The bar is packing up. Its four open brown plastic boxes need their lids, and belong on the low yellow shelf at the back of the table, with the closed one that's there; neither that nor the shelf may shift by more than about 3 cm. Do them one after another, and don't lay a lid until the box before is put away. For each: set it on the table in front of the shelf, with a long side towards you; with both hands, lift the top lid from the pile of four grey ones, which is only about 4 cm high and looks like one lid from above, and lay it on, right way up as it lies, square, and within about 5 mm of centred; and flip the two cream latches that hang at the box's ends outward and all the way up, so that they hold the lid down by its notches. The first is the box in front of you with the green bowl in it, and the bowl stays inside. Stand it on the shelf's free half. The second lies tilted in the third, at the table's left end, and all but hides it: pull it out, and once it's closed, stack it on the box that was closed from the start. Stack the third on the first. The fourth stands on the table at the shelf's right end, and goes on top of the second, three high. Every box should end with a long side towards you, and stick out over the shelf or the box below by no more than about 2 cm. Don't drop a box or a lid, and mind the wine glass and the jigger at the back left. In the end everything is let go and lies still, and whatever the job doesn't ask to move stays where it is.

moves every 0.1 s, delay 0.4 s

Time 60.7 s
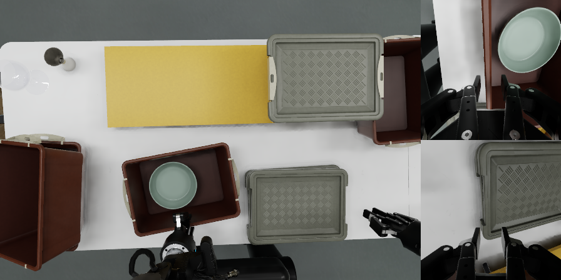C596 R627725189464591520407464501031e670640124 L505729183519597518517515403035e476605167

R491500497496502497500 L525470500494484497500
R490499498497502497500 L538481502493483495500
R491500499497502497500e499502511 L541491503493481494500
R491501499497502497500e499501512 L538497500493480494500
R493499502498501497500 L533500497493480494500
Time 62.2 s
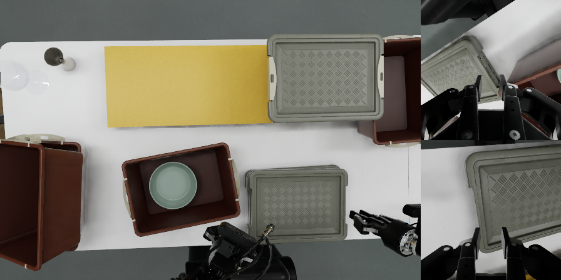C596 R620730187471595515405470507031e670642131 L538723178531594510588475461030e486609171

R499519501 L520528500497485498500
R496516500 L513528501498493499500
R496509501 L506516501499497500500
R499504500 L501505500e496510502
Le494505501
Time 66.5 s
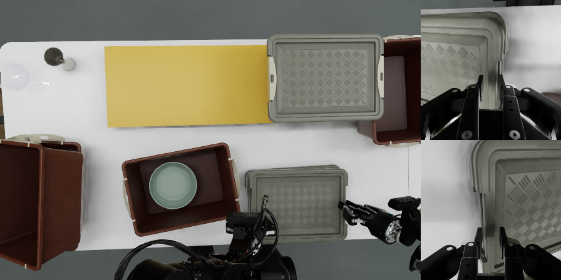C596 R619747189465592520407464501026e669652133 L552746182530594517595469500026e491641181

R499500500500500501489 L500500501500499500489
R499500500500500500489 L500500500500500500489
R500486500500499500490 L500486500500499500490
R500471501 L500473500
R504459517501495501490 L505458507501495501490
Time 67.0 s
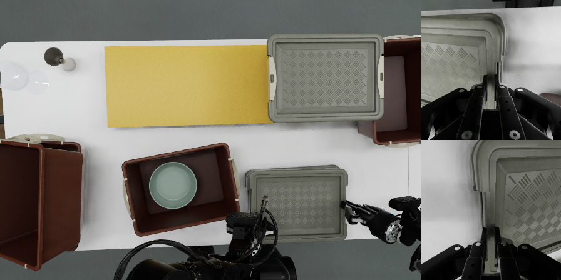C596 R620747190465591520407464501012e669651133 L552746181530594517595469500012e490640181

R506455530501492501490 L509450511500492502490
R500450540502492501490 L504444516502492501490
R491449542502492501490 L495442516502492500490e491449484
R467461532502494500490 L471457513502494500490e474453480
R448472524504496499490 L450473513504498500490
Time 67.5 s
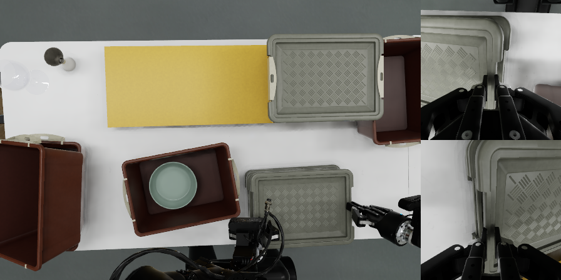C596 R620733194462591516408462496012e669647135 L553732182527595517596472508012e487630179

R439485510503497500490 L441489505
R441492503e485493532 L442497501
R444495501502499499490e481487534 L445500500e462484473
R446493503503498499490 L447500502500500500490e466484470
R443493504502498499490 L444498504
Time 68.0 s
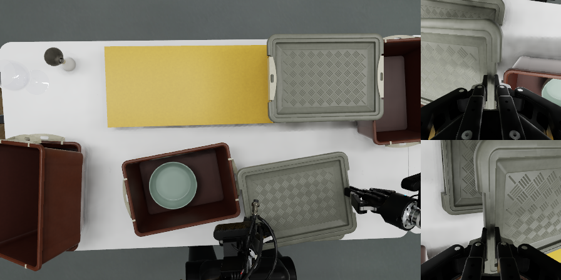C596 R602716206460590514409461488012e664645149 L536714188525594522595472515012e473613170

R441494505 L442499503500500499490
R440493508503498499490 L442499505
R440495509 L442499506
R440496510501498499490 L442500507
R440497510e441486526 L443500507500497499490
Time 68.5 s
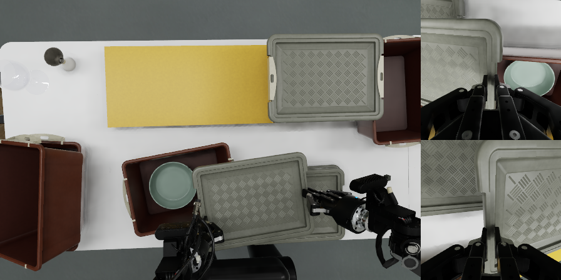C596 R573715206460591515408462489012e650639167 L507713189526594522595471513012e452610154

R441497511501497499490 L444500507499497499490
R443497512501497499490 L445500509
R453499509 L455500508
R463499507e458493502 L466501505499498500490
R481499504e475492500 L483501502
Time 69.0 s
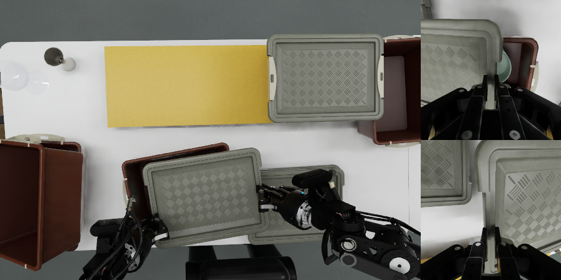C596 R543714210461591514408463487012e625633181 L478714191527594521594470515012e437615136

R493498503 L495500501
hold
hold
hold
R507505500500499500490 L509504499500499500490
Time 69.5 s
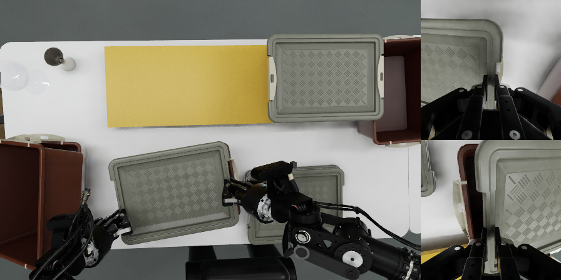C596 R529714213461591514408463486012e608631183 L463714193526594521594470516012e433618131

R514511501500498501490 L517509498
R513517499 L515514497500499501490
R508520498e497498500 L509518497
R503519498e491495499 L505517498
R501514500 L503514499
R500509500 L501509500
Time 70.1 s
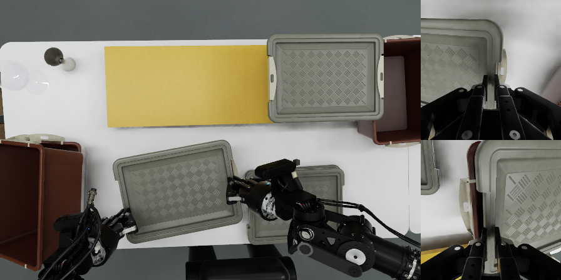C596 R532717213461591514409463484012e609632184 L467717193525594522594471518012e434618134

R500506499 L501505500
R499503500500500500515e495496499 L501502501500501500514
R499501500500500500515e495495499 L501500501500501500514
R500499502500500500511 L501499501500500500511
R501500502
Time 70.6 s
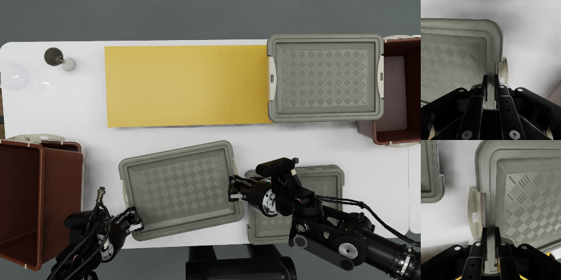C596 R533724213461591513409463484012e608632184 L468723192525594522594471519012e435618138

R502501501
R502501500
hold
R505490500502501501500 L496492498
R508480498503503503500 L491484494
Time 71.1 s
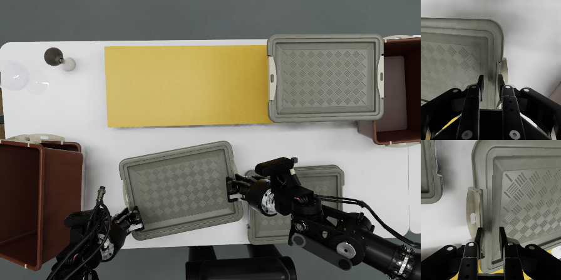C596 R533724213460591513409462484025e608631183 L468723192525594521594471518025e435618137

R508484500505506508505 L502481501502499500495
R507494501508509511505 L516480509504498500495
R507502498508511512507e520503498 L526483514505498500489
R504503497507510512505e516508499 L529486516505498500491
R504503498507510511506 L530488515506498499491
R504504497507510512500 L530489515507497498494
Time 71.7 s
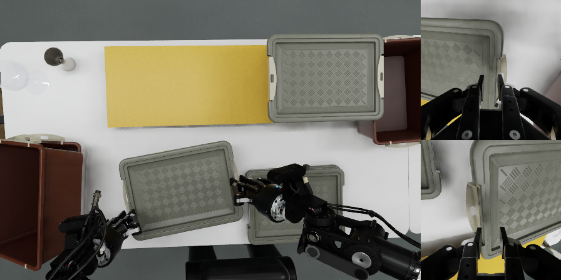C596 R535719213453585525412454489029e614629182 L469716193524594524594471520021e435617134

R505505496507510512506 L529495511508497497500
R505505496507511512505 L528500509509497495500
R504505496506510512507 L524506503508497494495
R504506495506509512500 L520509501508498494495
R504507496506509513506 L518512499507498493500e497515510
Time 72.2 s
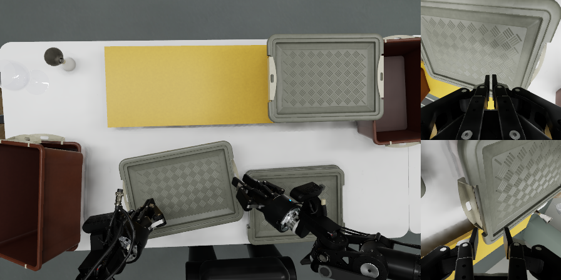C596 R537719214442566547424436496038e623638182 L484710202525589538592466521005e438615139

R510512496503512514500e536589459 L516513498507497493500
R513517495501512514507e524575453 L515514498507497493500
R511518494501510514506 L515514497507498493500
R509518494501505515509 L515513498507497493500
R506517493500501516506 L516512498507497493500
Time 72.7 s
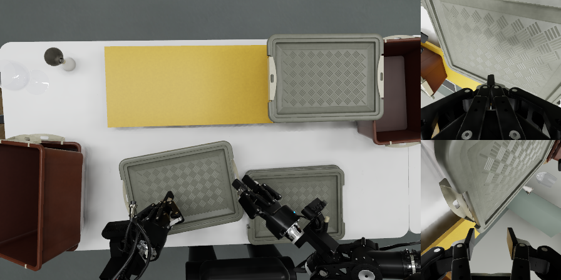C596 R537717214437541566441419494048e633663175 L495713205532578554585452519000e438619145

R510520492497495513507e514522462 L511515494504499495500
R511521491495490511500e516511469 L503517490502499497500
R504521494494490509505 L496514492e494518497
R490517496495490507500 L495512491e492513492
R478505502498494504500 L493510493
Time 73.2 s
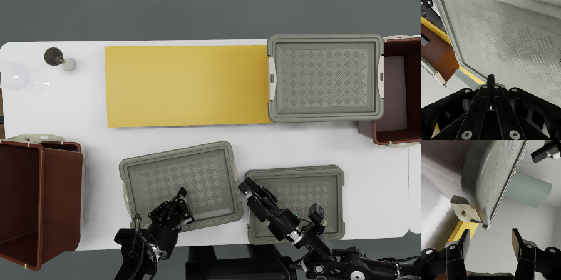C596 R539723211429521567466406494060e640685157 L502719205538565566578440515000e439628152

R474497506 L494510493
R482490504 L496506496
R494488502 L496505497
R503489502 L497505497e494506492
R508491503 L497504497e493507490
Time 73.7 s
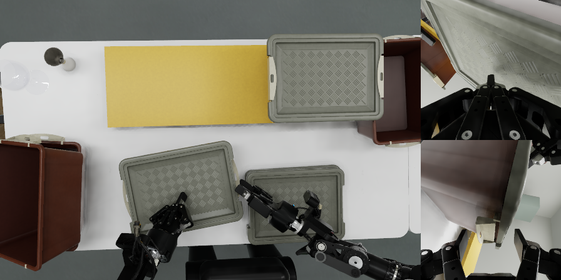C596 R534729209419518556476403497065e640689153 L501723202539563567577438514000e437635152

R508490503 L496505497
R508489503 L496505497
R506487503 L497504497
R505485502 L497504497
R502484501 L497505497e495505493
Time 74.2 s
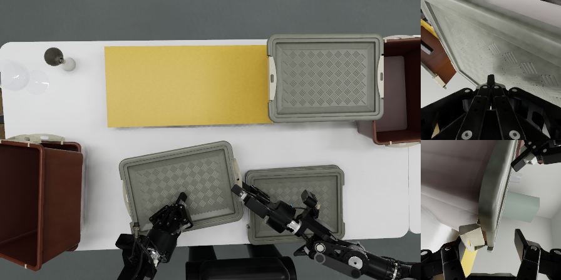C596 R535726210419519556476403498065e640688154 L501723202539563567577438514000e436637150

R500484501 L497505497e495506491
R500490501 L496505497
R498492501 L497504497
R496492501 L497504497
R496491501 L497505497
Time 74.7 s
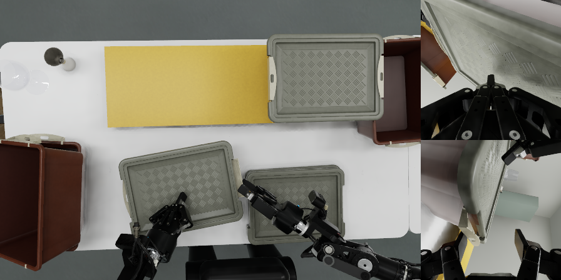C596 R537720210419518556476403498066e644685154 L501723202539563568577438514000e435638149

R494493500 L497505497
R493495499 L497504497e496505492
R491496498 L497504497e495506491
R493497499 L496505496
R496498499 L497505496
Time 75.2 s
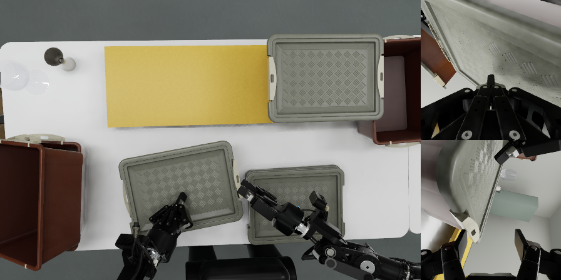C596 R536718211419518556476403497066e644684155 L501723202539563567577438514000e434638148

R497498499 L497504497
R497498498 L497504497
R497498498 L497505497
R497498499 L497505497
R497498499 L497504497
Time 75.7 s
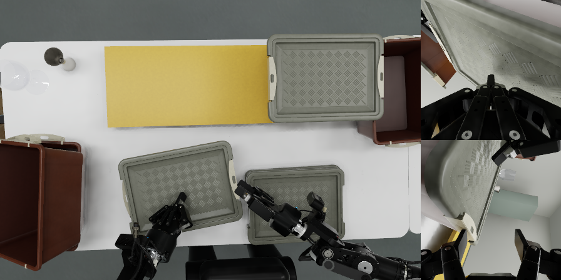C596 R534717211420518557476403497066e643684156 L501723202539563568577438514000e433640146

R497498498 L498504497
R497498498 L498505497
R508494500 L504494502499500501514
R518490501 L510483508499499501506
R505490503500497498486 L500481520507496500514
R486493502499495496486 L488486528514493499510
R485493501500497498492 L487498516508495500508e497514495
R486495500500496498486 L490500513508495500517e497518495
R483498499499495496487 L484497520512491500516
R480496500500494495480 L482497516512491500520
R479495500500493495486 L479498511511492499513
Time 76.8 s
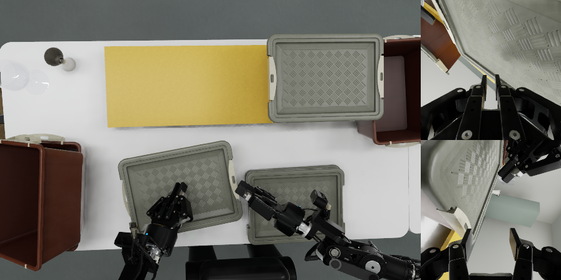C596 R533713211417521552474404497052e644681159 L500717211534555576577437512016e433642146

R477496500499493495480 L474500501509491499515
R475497500499493494486 L472498494508491499509
R473499499499493492486 L470499485506492498509
R471500498499492491492 L469499479505493498505
R473502497499493491490 L469499474504494498500
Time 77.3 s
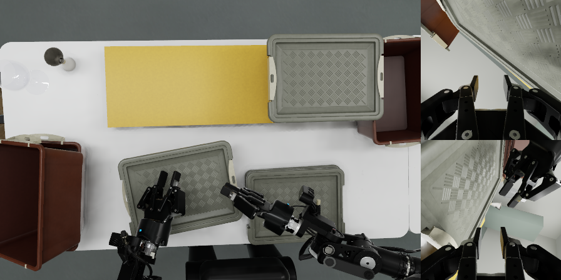C596 R524713209414528543467406496025e638679165 L492713219523537590575435507044e431654138

R476503498500495491494 L472499471503494498500e500499452
R483503497500496494500 L479501477501496499500
R484504497499496494500 L480503477500497497500
R483509497499496491500 L476502474501498495500
R484505497500496493500 L478506477500498497500
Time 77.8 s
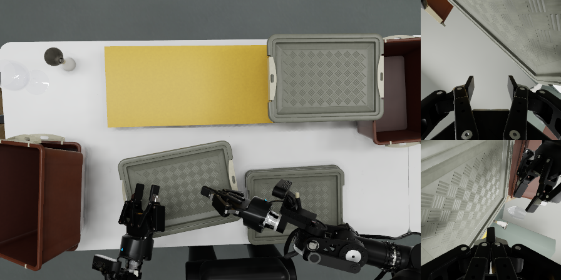C596 R510715208416544531452413493000e626675174 L477709209512523597572431507054e429660115

R482504497499496493500 L481513479499499495500e505495476
R480506498499497491500 L481517477498501491500e507498473
R482501498500497494500 L483517480497500494500
R489505497500497496500e484487506 L487523485497502492508
R495512498499498495500e487488505 L491530486496505487508
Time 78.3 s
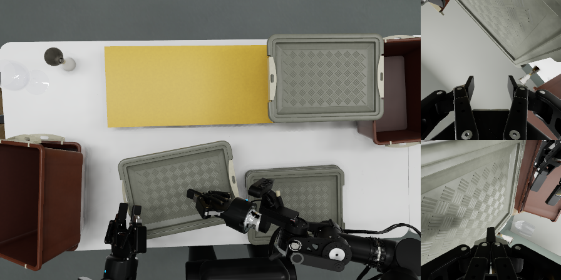C596 R503718206420556524441420492000e615671178 L468710199513519597565424506054e431657102

R497509499500499496500 L490525490496503491505e509514487
R502506499 L499524494497504492500e511521489
R508507499 L504531493497505489500
R508506500e505495502 L503525495497503492500
R507507501e504494502 L514507506498501497500
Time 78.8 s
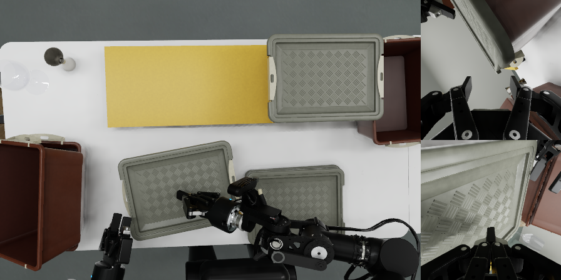C596 R497722204425563519435425490000e607667181 L463721191522521595551414508062e434660095

R507506501 L526494514e507511496
R506505501 L521492510e508510493
R505505501 L505492503
R504504501 L500491499
R504504501 L497490498
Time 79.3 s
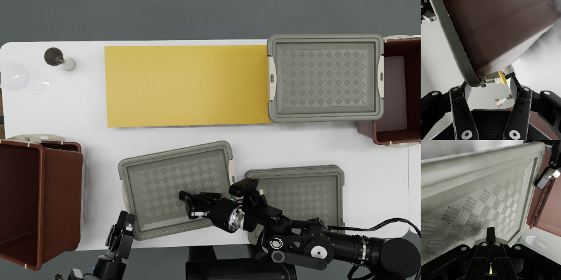C596 R499724203425563519435425489000e608666181 L467730191528523593542410509062e437667093

R503505501 L495489499
R503504501 L494489499e502496493
R504504501 L494488499e503497491
R504505501 L495487500
R503505501e499495502 L497486500
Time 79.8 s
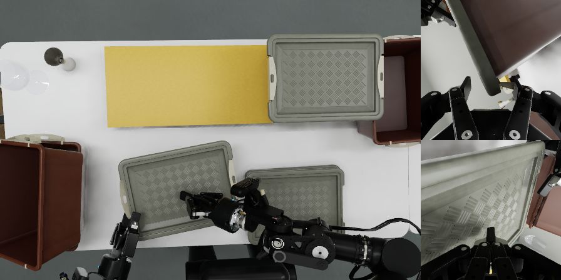C596 R500724203424562520435425489000e608666181 L468726192528524593542410511063e438667091

R503504501e499494502 L499486499
R504504501 L501488499e502495493
R504504501 L501493499e505500492
R503504501 L502494499
R503504501 L504494500
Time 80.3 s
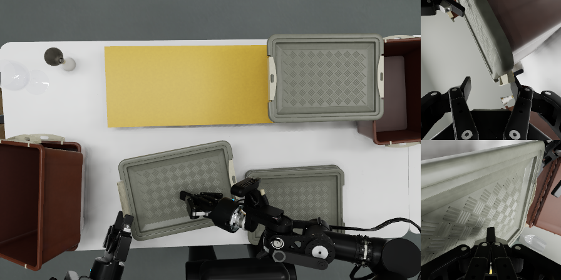C596 R499724203424562520435424490000e608665181 L465721192528522593542410509063e438664088

R504504501 L505494500
R504504501 L506496500
R503504501 L507498500e506505494
R503504501 L508498500e507507493
R503504501 L506498500
